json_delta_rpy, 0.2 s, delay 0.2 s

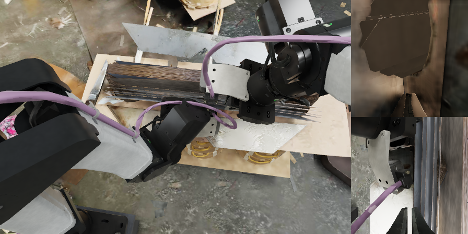R 267 -48 110, 8 43 -90, 100 1 9, 3. L 307 62 13, 82 0 -58, -57 5 -82, 0. Camera 50 -5 559, 37 13 -92, 15 -99 -8

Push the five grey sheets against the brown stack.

{"right": {"position": {"x": -3.9, "y": -4.0, "z": -13.9}, "rotation": {"roll": -0.2, "pitch": -0.7, "yaw": 0.0}, "grip": 0.00}, "left": {"rotation": {"roll": -0.2, "pitch": 0.2, "yaw": 0.0}}}
